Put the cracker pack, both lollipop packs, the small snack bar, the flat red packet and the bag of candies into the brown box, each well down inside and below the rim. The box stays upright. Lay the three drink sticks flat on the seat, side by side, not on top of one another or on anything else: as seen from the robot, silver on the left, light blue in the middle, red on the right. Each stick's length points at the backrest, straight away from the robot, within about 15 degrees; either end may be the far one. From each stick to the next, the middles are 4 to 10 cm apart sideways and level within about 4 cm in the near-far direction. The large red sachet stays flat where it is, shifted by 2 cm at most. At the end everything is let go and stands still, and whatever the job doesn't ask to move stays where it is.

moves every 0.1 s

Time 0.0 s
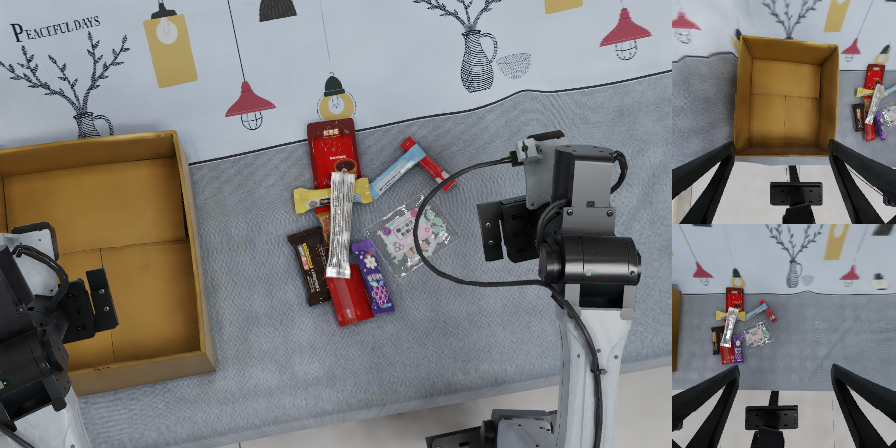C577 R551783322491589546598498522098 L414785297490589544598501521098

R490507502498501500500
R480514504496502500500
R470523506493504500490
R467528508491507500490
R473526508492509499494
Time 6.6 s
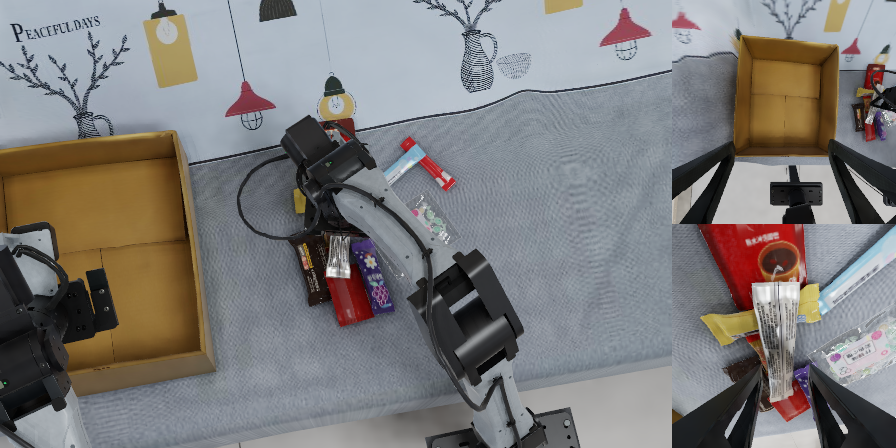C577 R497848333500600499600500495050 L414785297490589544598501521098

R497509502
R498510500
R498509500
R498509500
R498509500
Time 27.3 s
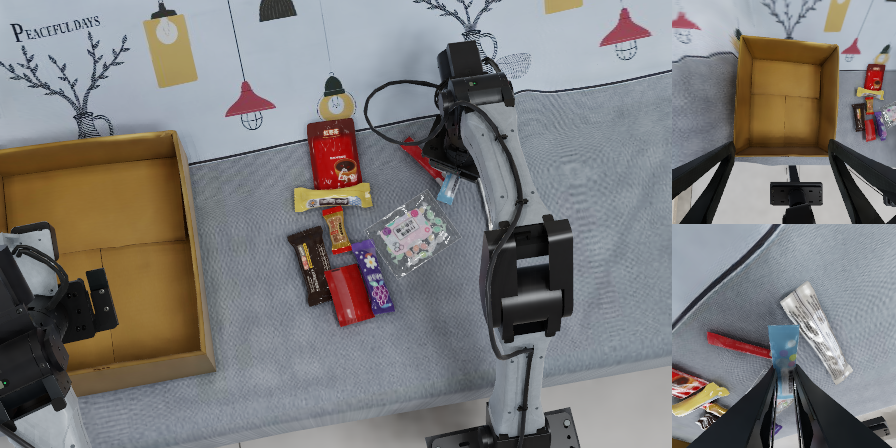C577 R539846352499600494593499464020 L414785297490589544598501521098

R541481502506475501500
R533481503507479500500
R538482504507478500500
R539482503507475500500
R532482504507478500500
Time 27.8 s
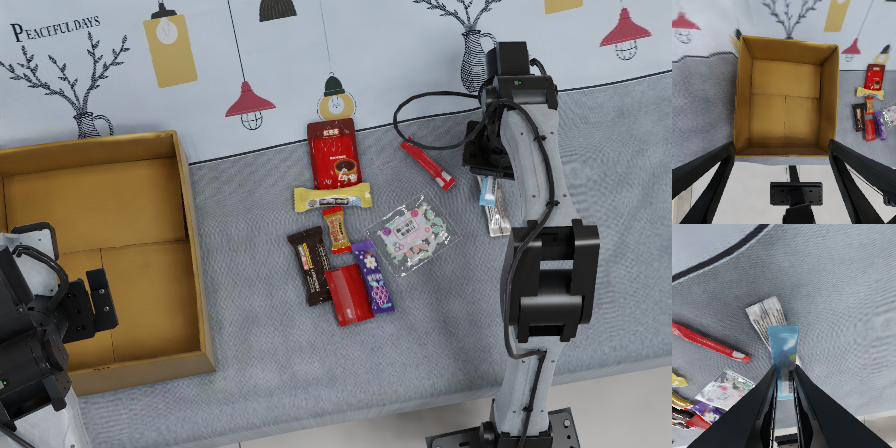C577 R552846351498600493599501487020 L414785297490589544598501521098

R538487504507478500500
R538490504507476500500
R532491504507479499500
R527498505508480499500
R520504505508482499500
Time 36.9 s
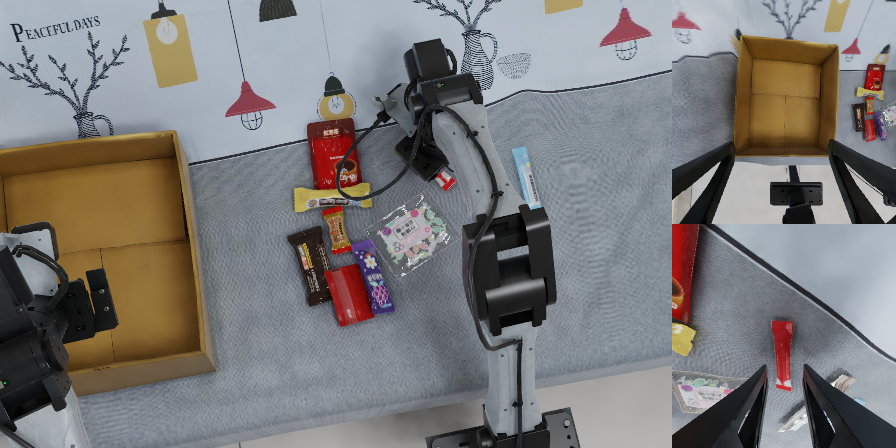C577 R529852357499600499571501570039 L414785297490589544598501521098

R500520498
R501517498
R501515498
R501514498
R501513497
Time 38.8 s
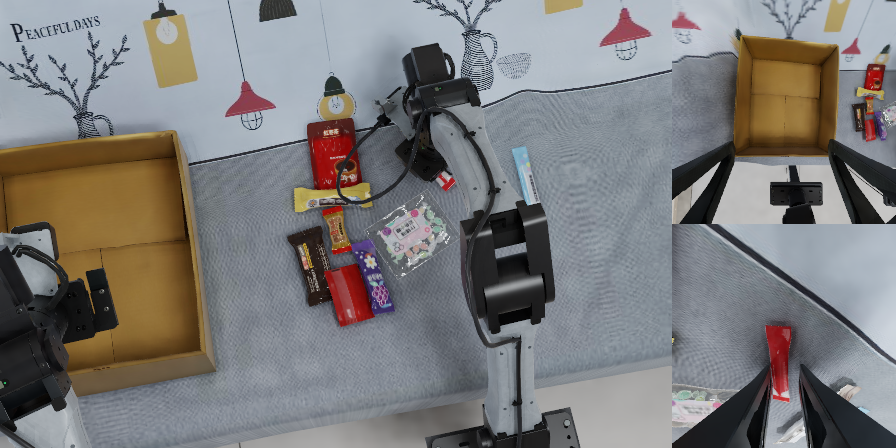C577 R529855358501600500571499570030 L414785297490589544598501521098

R499506496498500501495
R498505496498500502495
R498505495498500502495
R497505495498500502495
R497505494497500502495
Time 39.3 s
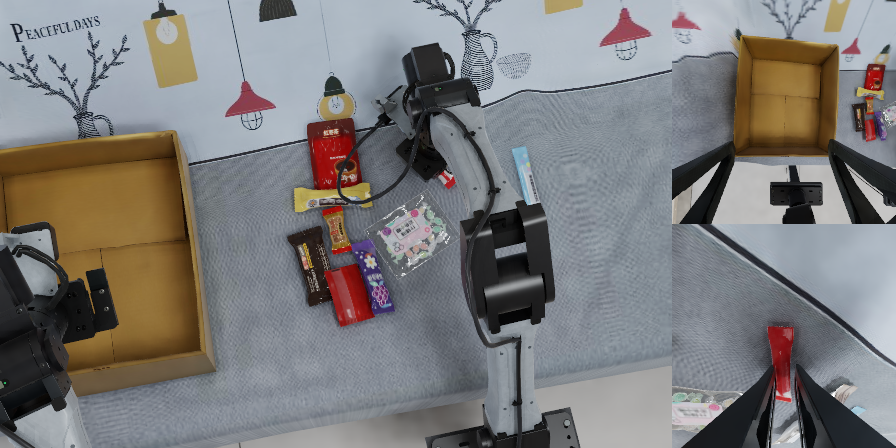C577 R530855359502600501571497570022 L414785297490589544598501521098

R497505494497500503495
R496505494497500503495
R496505493497500503495
R496505493497500503495
R495505492496500504495
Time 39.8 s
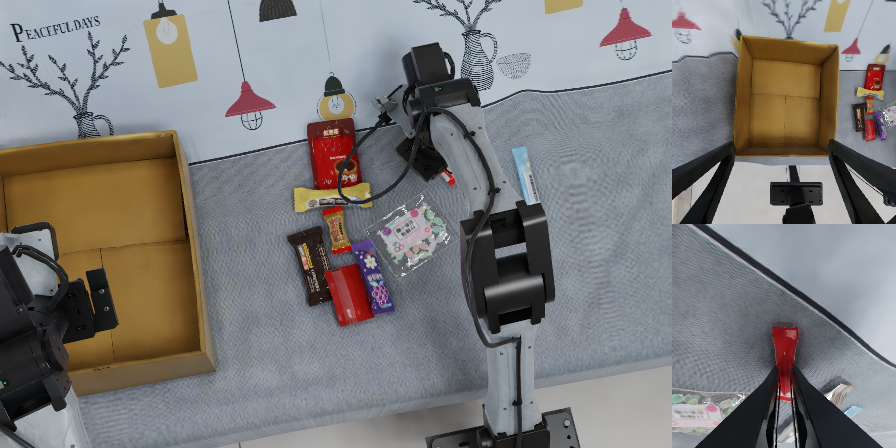C577 R530855359503600502571496570014 L414785297490589544598501521098

R495505492496500504495
R495505492496500504495
R495505492496500504495
R495505492496500504508
R495505492496500504500
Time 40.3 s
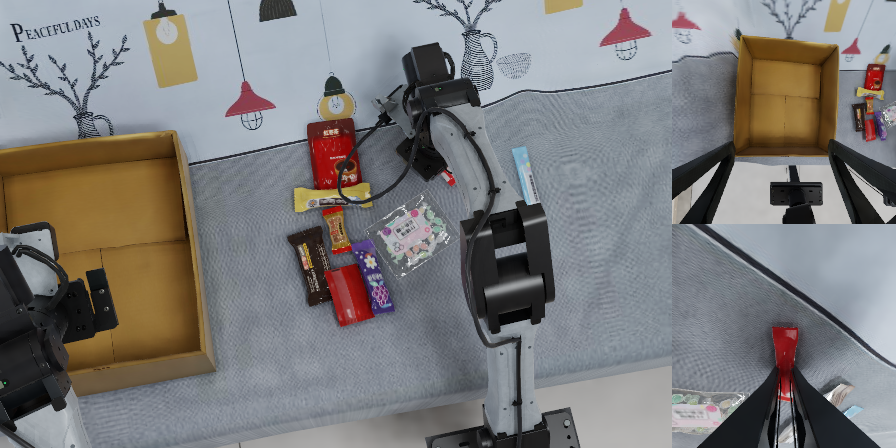C577 R530855359503600502571496570013 L414785297490589544598501521098

R495505492496500504500
R495505492496500504500
R495505492496500504500
R495505492496500504500
R495505492496500504500
R495505492496500504500
R495505492496500504500
R495492492496500504500
R496479492496500504500
R507464492496505504500
R519449495498511503500
R532453498501514503500
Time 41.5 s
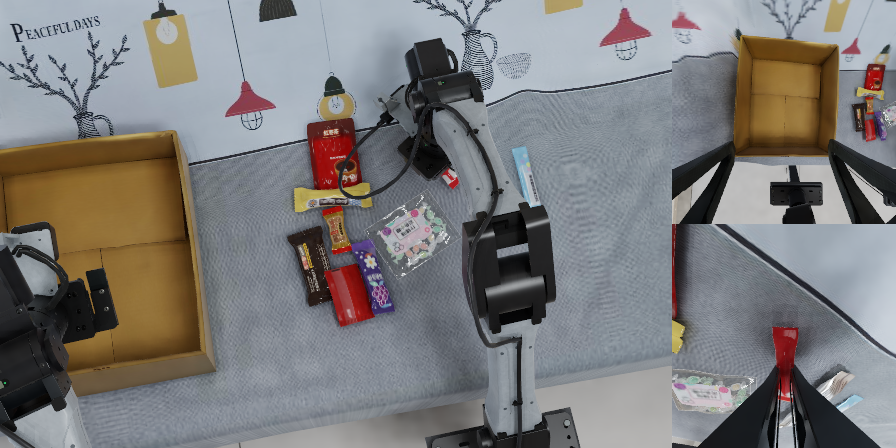C577 R532851357502600497572501569013 L414785297490589544598501521098

R544461497501517502500
R549466496502518502500
R533470496503513502500
R531473496503512502500
R534476494503513502500
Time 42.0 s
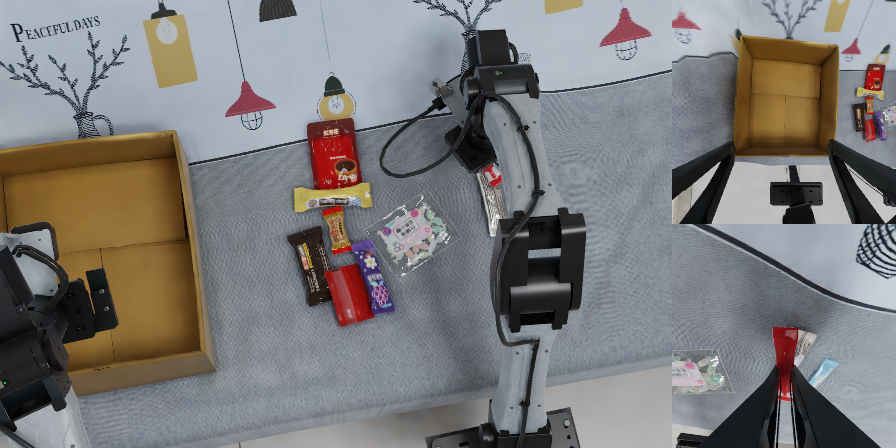C577 R547847357501600496583501556013 L414785297490589544598501521098

R541477494503515502500
R534477494503513501500
R534476496504513501500
R534476496504513501500
R541476496504515501500
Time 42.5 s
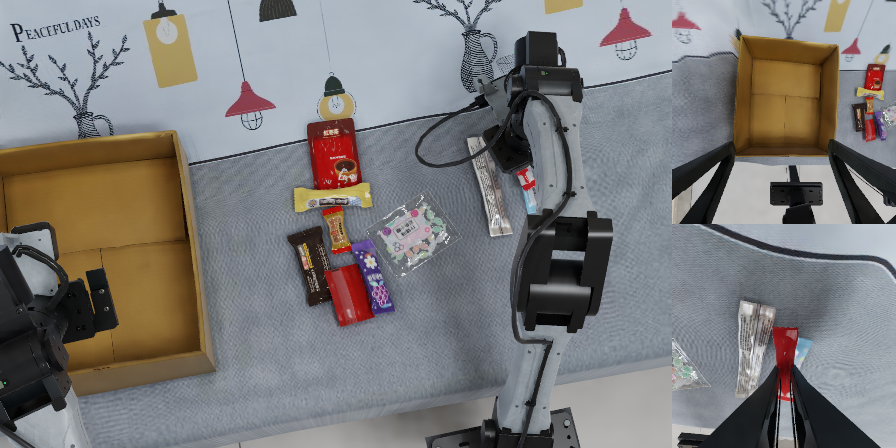C577 R561848356500600495589502545013 L414785297490589544598501521098

R533476496504513501500
R535479496504513501500
R535482498504513501500
R536484498504513500500
R533492499504513500500
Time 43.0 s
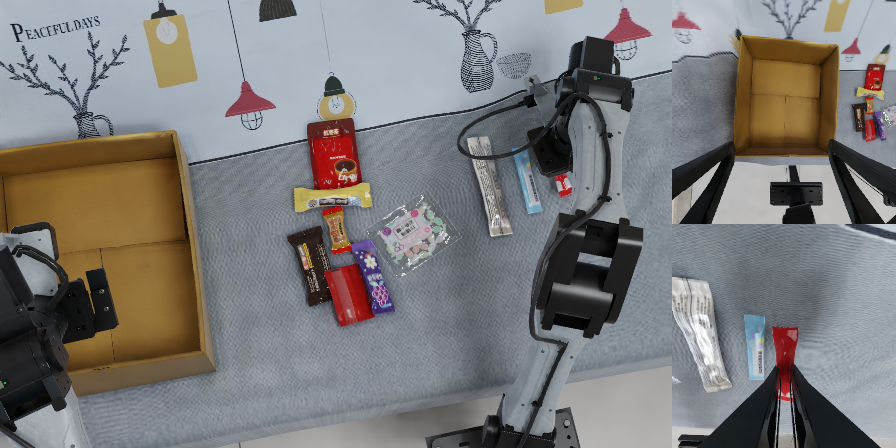C577 R576848354500600495595502531013 L414785297490589544598501521098

R526499502504512500500
R517504504504510500500
R511504504504508500500
R508508502503506501500
R507509502502505501500
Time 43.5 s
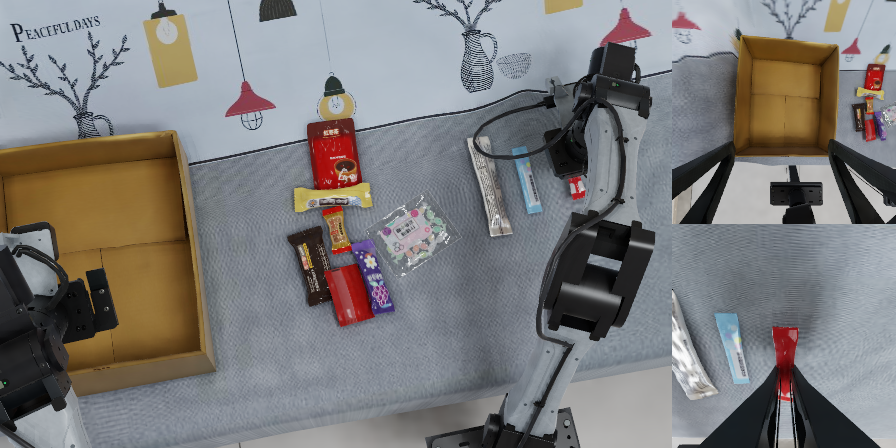C577 R580850354500600497597501525013 L414785297490589544598501521098

R507510502502505501500
R507509503502505501500
R506506502502504501500
R506505503502504501500
R505505502502504501500
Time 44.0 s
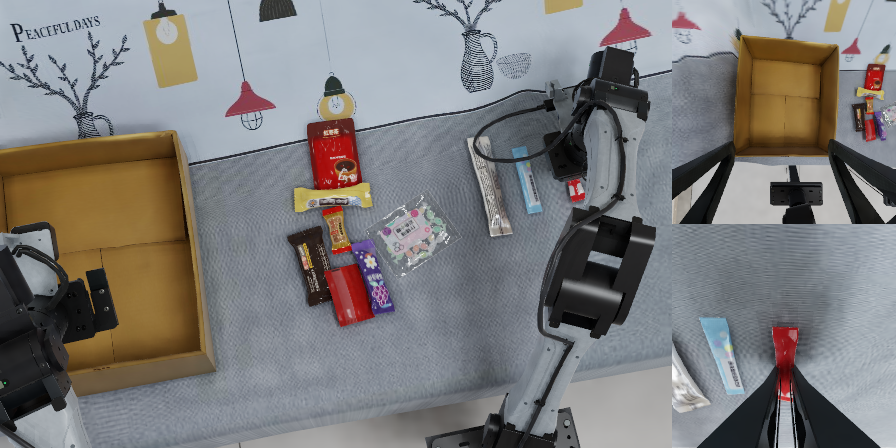C577 R581853354500600497597501525013 L414785297490589544598501521098

R505507502502504501500
R505506501502504501500
R505503501502504501500
R505499502502504501500
R505498502502504501500
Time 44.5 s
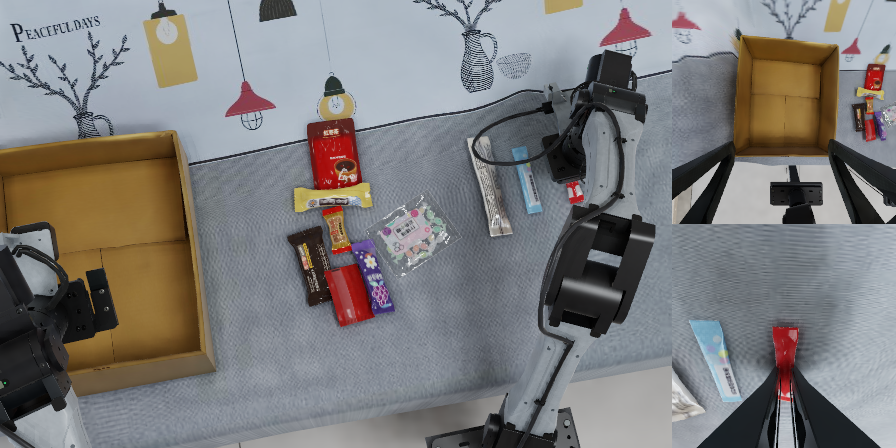C577 R581855354500600498597501525013 L414785297490589544598501521098

R505498502502504501500
R505498502502504501500
R505498501502504501500
R505498501502504501500
R505498501502504501500
R505498501502504501500
R505498501502504501500
R505498501502504501500
R505498501502504501500
R505498501501504501500
R504498501501503500500
R504498501
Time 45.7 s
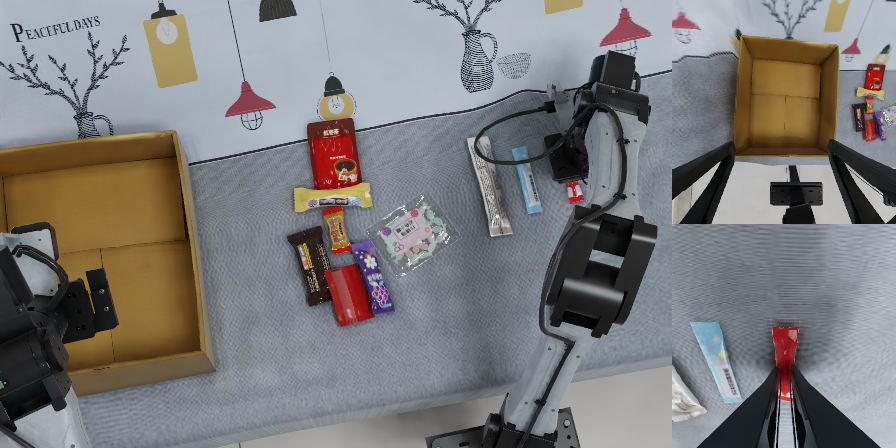C577 R581855354498600498597502523013 L414785297490589544598501521098

R504498501
R504498501
R504495501501502499525 L512504504499504500500
R504493501501502499525 L524509507498507501500
R504492501501501499509 L535514511497510501500
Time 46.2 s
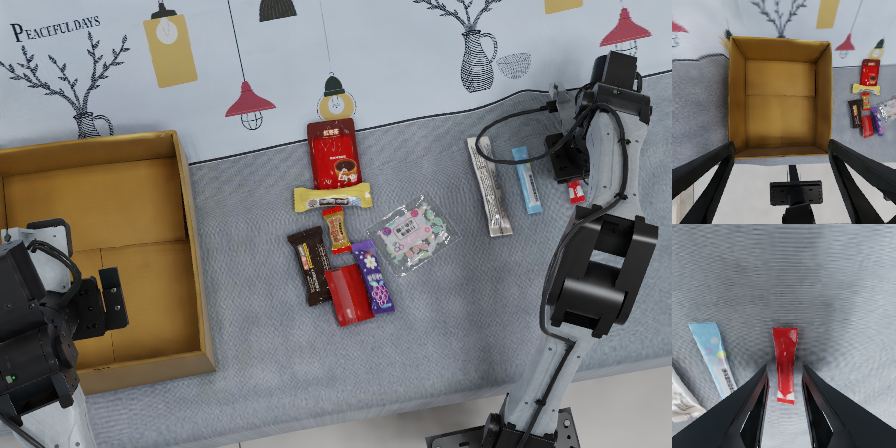C577 R581855354498600499598502522036 L420786298493590543599501514098

R503492501501501499495 L538517512497510501500
R502491501 L533513512499508502500
R502482501 L533512513499508502500
R502473501 L533513514499508503500
R502464501 L536515515499509502500
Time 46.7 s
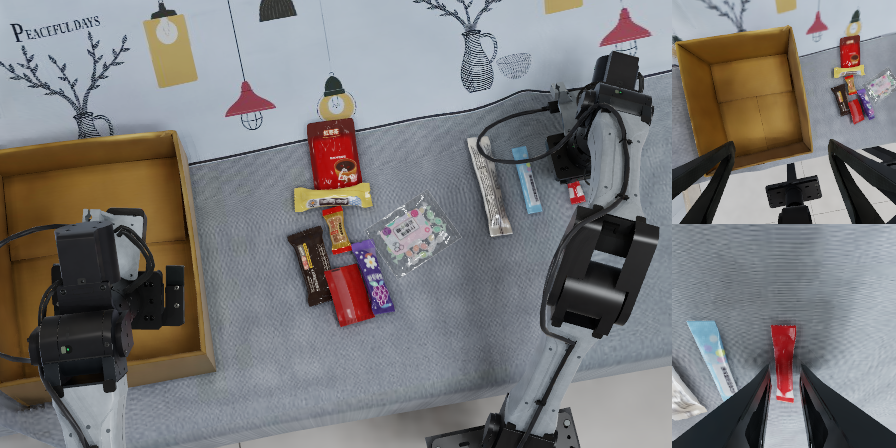C577 R582855354498600498598503521033 L436792302499592539600503496098

R502464502 L523513513499504502500
R501457500503500499500 L522515514498504502500
R501450496505500500500 L526516515498505502500
R501440496507500500500 L535519516497509502500
R501444499508500499500 L525516513498506501500
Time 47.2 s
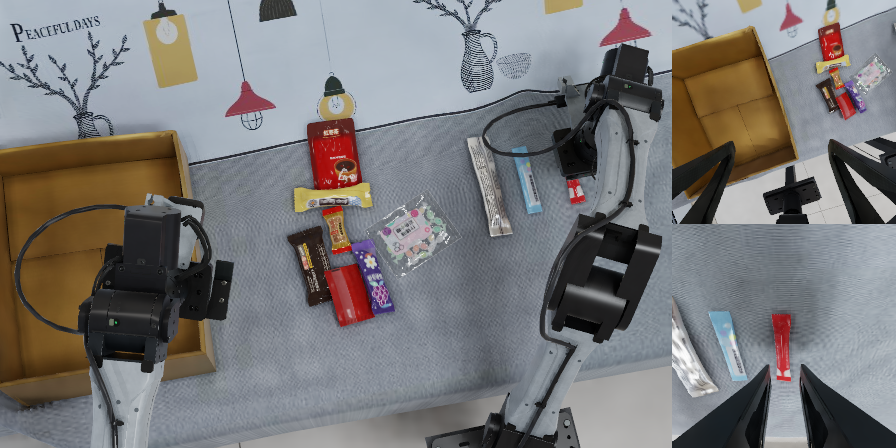C577 R583846353498600499598502520033 L449797306503593536598504483098

R500442500510499500500 L525515514498505501500
R498445497510499501500 L528516514498506502500
R498442494511498502500 L538519516497509502500
R499449496510498501500 L527514514498506502500
R498451496509498501500 L526512515499506501500
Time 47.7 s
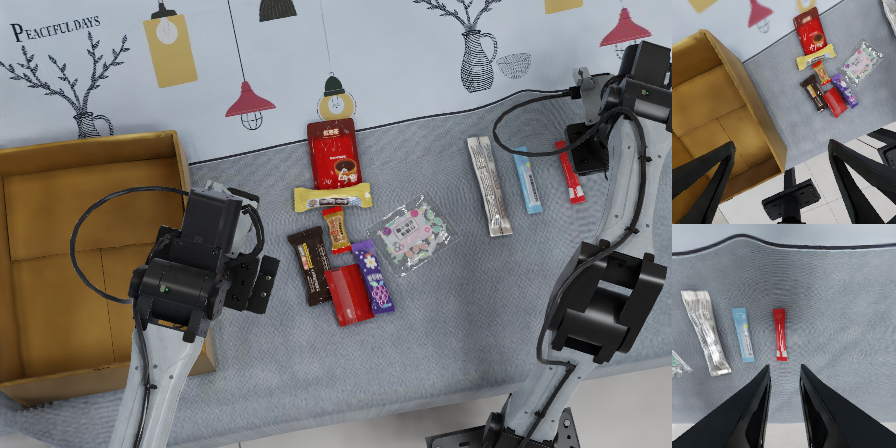C577 R583834352497600508598502519033 L461803309505595530596504471098

R497455496509497501500 L529509516500507501500
R497454496509497501500 L538511519500510501500
R498458497509497500500 L529506516501507501500
R498463498508497500500 L528506517501507501500
R497469499506497499500 L531506517501508501500
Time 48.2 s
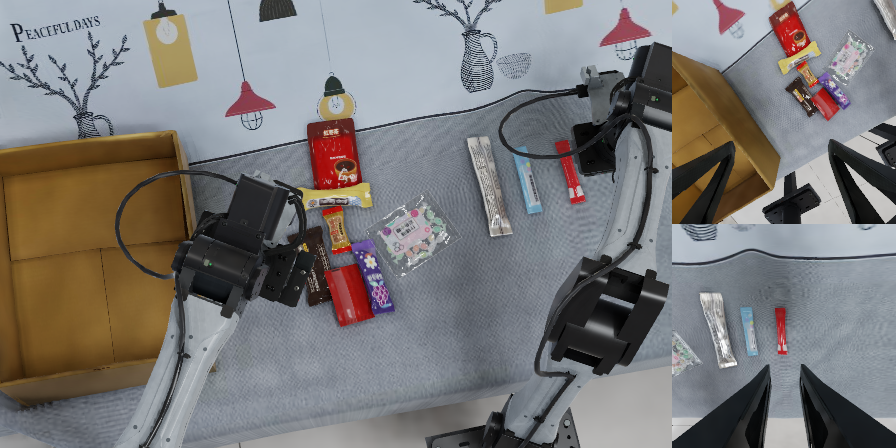C577 R584829351495599512598502519033 L472808312507596526591504460098

R497473500505497499500 L540509519500511501500
R497473500505498499500 L530509514500508501500
R497473501506498499500 L529509514500508501500
R498474501505498499500 L532508515500510501500
R497474501505497499500 L541510517499513501500
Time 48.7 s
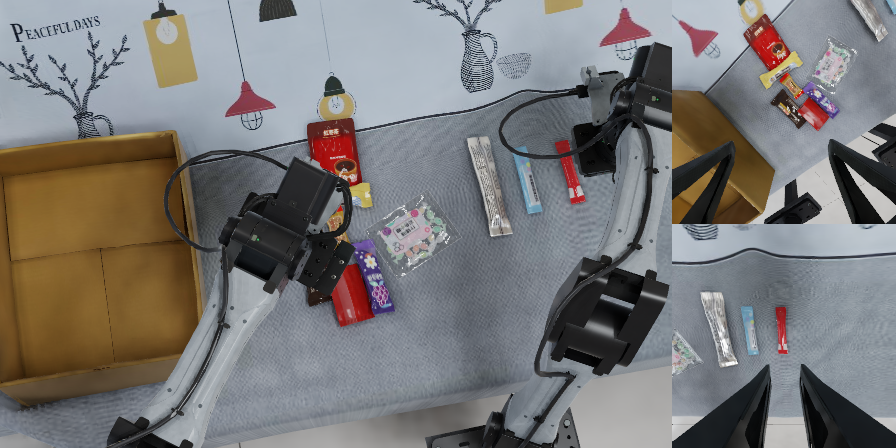C577 R583828351495599511598502519033 L485812317508597523586505450098

R497474501505497499500 L532511512498511501500
R497475501505498499500 L530513510497511501500
R497475501505498499500 L532512510497511501500
R498475501505498499500 L540514511497514501500
R498475501505497499500 L531514504496511502500
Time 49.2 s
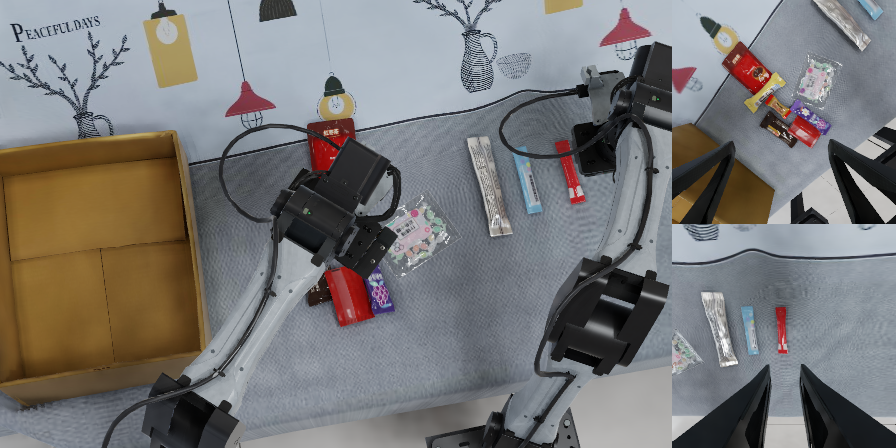C577 R584828351495599511598502519033 L498817324510597522579506439098

R497475501505498499500 L529518501494512502500
R497475501505498499500 L530518503494512502500
R497476501505498499500 L537521505493514502500
R497476501505497499500 L528520498493512502500
R497476501505497499500 L525524495491512503500
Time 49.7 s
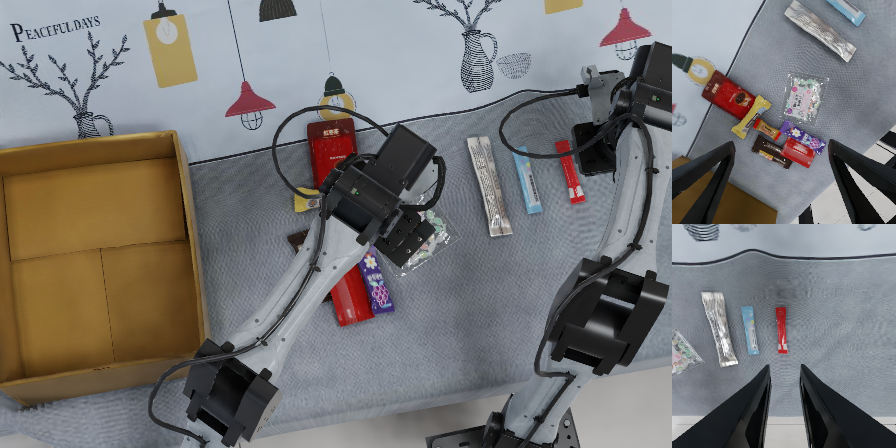C577 R584828351495599511598502519033 L511823328511598519571506430098

R498476501505498499500 L525525495491513503500
R498476501505498499500 L530527500492514502500
R497476501505498499500 L527533496491514503500
R497476501505498499500 L519533490490513504500
R497476501505498499500 L513529489491511504500
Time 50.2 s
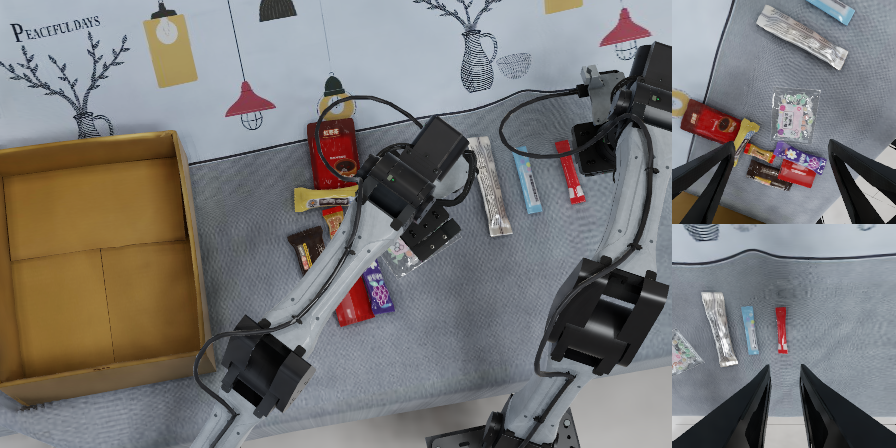C577 R584828351495599511598502519033 L521832332512598515561504421098

R498476501505498499500 L507520489492509503500
R497476501505497499500 L505518489493508502500
R497477500505498499500 L503518488493507502500
R497479500505498499500 L503520488493506502500
R497480500505498499500 L503522488493506502500
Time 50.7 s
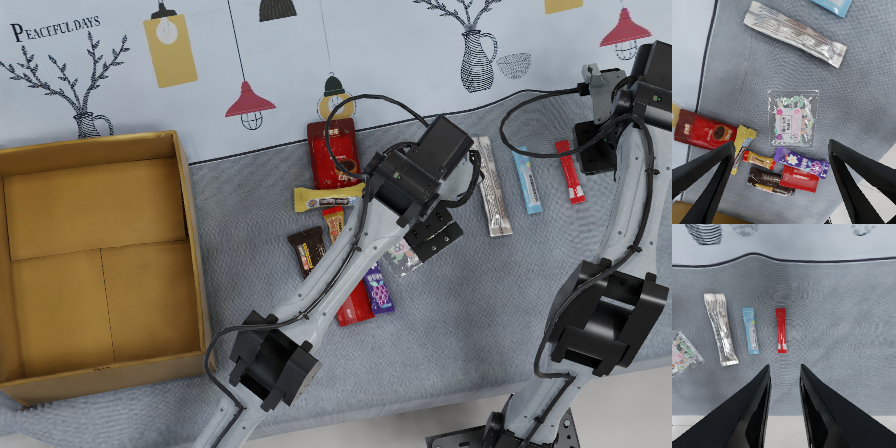C577 R584826351496599513598502519033 L522835332512599512556504417098

R497481500504498499500 L502523488493505503500
R497482500504498500500 L503523489493504502500
R497483500504498500500 L504522491494504501500
R497483500504498499500 L504525491495504501500
R498483500504498499500 L504523492495503501500
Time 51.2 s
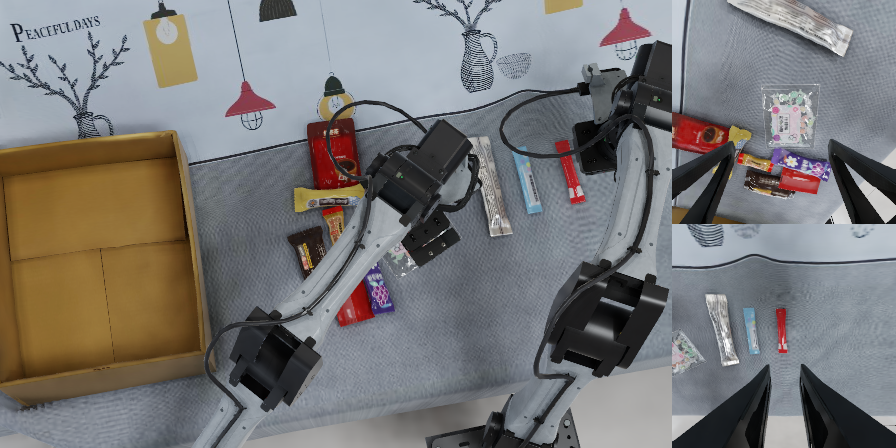C577 R583826351495599513598502519033 L521840330509599508555502416098

R498483500504498499500 L505515493496503500500
R498483500504498499500 L507505496498503498500
R498483500504498499500 L507505495498503498500
R498483500504498499500 L506505495498503499500
R498485500503498499500 L506505494498503499500
